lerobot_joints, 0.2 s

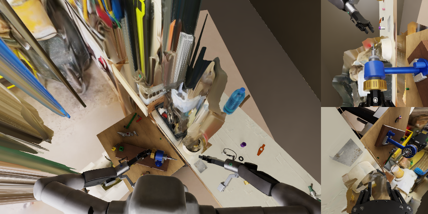R joints -12 112 -38 -118 -62 -8 -34, 303 -230 115, 38 74 -55, -21 65 73, 35. L joints -45 68 110 -107 41 7 47, 318 87 99, 58 -81 -1, -1 1 -100, 24. Camera 37 12 1202, 47 2 -88, 5 -100 1
{"right_j1.pos": -12.0, "right_j2.pos": 111.7, "right_j3.pos": -38.1, "right_j4.pos": -117.7, "right_j5.pos": -61.9, "right_j6.pos": -7.9, "right_j7.pos": -33.7, "right_grip.pos": 49, "left_j1.pos": -44.8, "left_j2.pos": 67.8, "left_j3.pos": 110.0, "left_j4.pos": -107.2, "left_j5.pos": 41.4, "left_j6.pos": 6.9, "left_j7.pos": 47.3, "left_grip.pos": 34}

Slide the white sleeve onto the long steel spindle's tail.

{"right_j1.pos": -10.6, "right_j2.pos": 115.1, "right_j3.pos": -39.4, "right_j4.pos": -119.3, "right_j5.pos": -61.2, "right_j6.pos": -6.4, "right_j7.pos": -31.1, "right_grip.pos": 50, "left_j1.pos": -44.8, "left_j2.pos": 67.8, "left_j3.pos": 110.0, "left_j4.pos": -107.2, "left_j5.pos": 41.4, "left_j6.pos": 6.9, "left_j7.pos": 47.3, "left_grip.pos": 0}
